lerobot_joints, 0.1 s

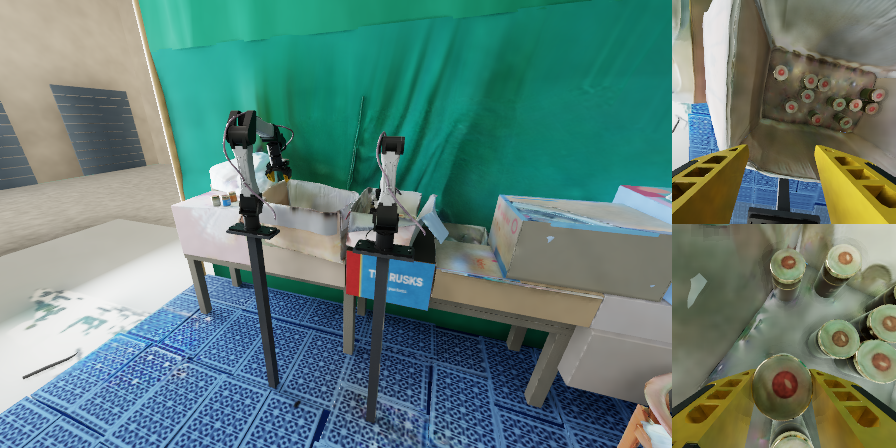R joints 8 120 49 16 -12 -17, 417 -180 273, 53 28 -80, 48 -88 1, 47. L joints 7 87 72 -60 0 0, 321 318 479, 27 4 -96, 14 -99 0, 64. Camera -818 -370 767, 88 30 -38, 32 -95 0
{"right_j1.pos": 8.0, "right_j2.pos": 120.0, "right_j3.pos": 49.0, "right_j4.pos": 16.3, "right_j5.pos": -11.5, "right_j6.pos": -17.2, "right_grip.pos": 50, "left_j1.pos": 7.4, "left_j2.pos": 86.7, "left_j3.pos": 72.4, "left_j4.pos": -59.8, "left_j5.pos": 0.0, "left_j6.pos": -0.3, "left_grip.pos": 68}

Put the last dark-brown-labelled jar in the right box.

{"right_j1.pos": 7.9, "right_j2.pos": 123.7, "right_j3.pos": 48.5, "right_j4.pos": 17.9, "right_j5.pos": -11.9, "right_j6.pos": -17.6, "right_grip.pos": 38, "left_j1.pos": 7.4, "left_j2.pos": 86.7, "left_j3.pos": 72.4, "left_j4.pos": -59.8, "left_j5.pos": 0.0, "left_j6.pos": -0.3, "left_grip.pos": 68}
